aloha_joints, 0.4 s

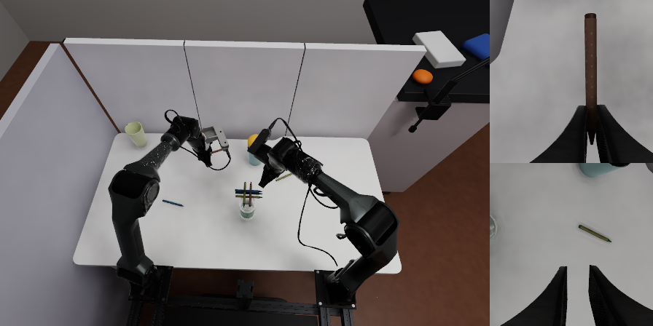R joints 41 97 -83 -17 66 -11, 328 -89 239, 33 1 -94, 79 -56 27, 15. L joints -17 113 -93 -5 59 53, 432 149 165, 21 -17 -96, -91 -41 -13, 7. Camera -115 -3 1005, 52 1 -86, 3 -100 1
[-0.295, 1.972, -1.632, -0.088, 1.028, 0.919, 0.07, 0.723, 1.693, -1.457, -0.303, 1.147, -0.184, 0.15]

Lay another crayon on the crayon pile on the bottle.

[-0.406, 1.827, -1.563, -0.008, 1.047, 0.842, 0.00, 0.637, 1.781, -1.513, -0.275, 1.155, -0.028, 0.15]
